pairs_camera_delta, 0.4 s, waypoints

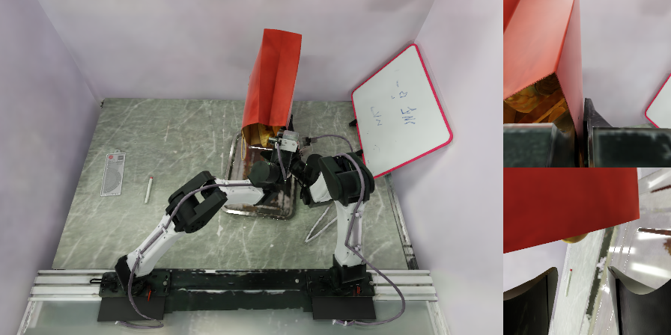R 55 -43 1077, -69 -61 38, 26 29 92, 45. L 114 -147 910, 20 -98 -2, 97 20 -11, 3. Camera 971, 3 -51 -86

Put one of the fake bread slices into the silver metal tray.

R: position x=-3 y=-6 z=-2 rotation rx=+1.3 ry=-0.4 rz=-0.6 grip=+1 | L: position x=+5 y=+2 z=-2 rotation rx=+0.3 ry=+0.2 rz=+0.3 grip=-3
